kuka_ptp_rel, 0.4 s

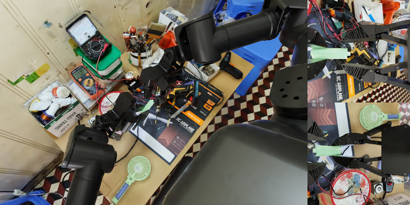R joints -49 -79 61 -134 -37 47 43, 346 -203 184, 8 47 -88, 99 -17 0, 40. L joints -45 21 -64 -105 14 46 -48, 353 -156 152, -13 -73 -67, -98 17 0, 20. Camera 160 28 856, 24 -31 -92, -80 -60 0

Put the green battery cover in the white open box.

R: PTP_REL {A1 0.36, A2 1.21, A3 0.49, A4 0.52, A5 0.59, A6 0.32, A7 -0.63}
R: GRIP(39.9)
L: GRIP(1.6)
